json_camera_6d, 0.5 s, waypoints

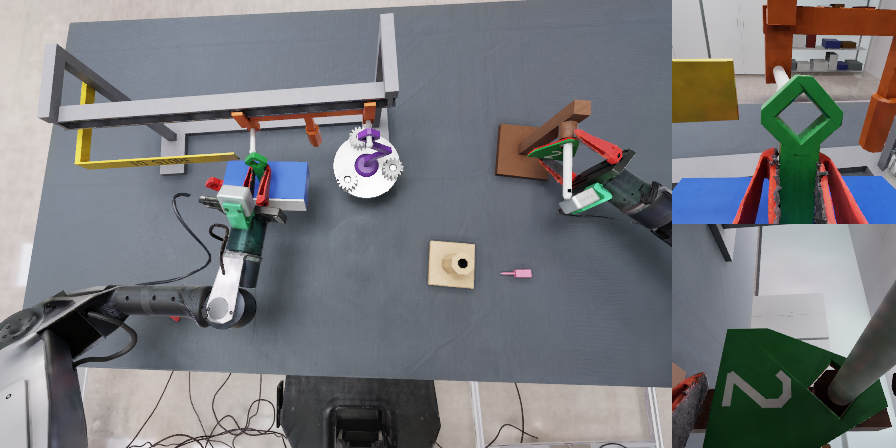R 415 -138 572, -75 -63 18, -6 -20 -98, 97. L -130 -90 545, 14 -96 23, 99 13 -10, 19. Camera 717, -7 -15 -99
{"right": {"position": [0.415, -0.138, 0.572], "rotation": [-0.653, 0.749, -0.111, -0.065, -0.201, -0.978], "gripper": 0.097}, "left": {"position": [-0.130, -0.090, 0.545], "rotation": [-0.063, -0.245, -0.968, 0.987, 0.125, -0.096], "gripper": 0.019}}

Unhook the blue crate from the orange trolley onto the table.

{"right": {"position": [0.415, -0.138, 0.572], "rotation": [-0.652, 0.750, -0.111, -0.064, -0.200, -0.978], "gripper": 0.098}, "left": {"position": [-0.095, -0.042, 0.625], "rotation": [0.094, -0.258, -0.962, 0.978, 0.206, 0.041], "gripper": 0.002}}
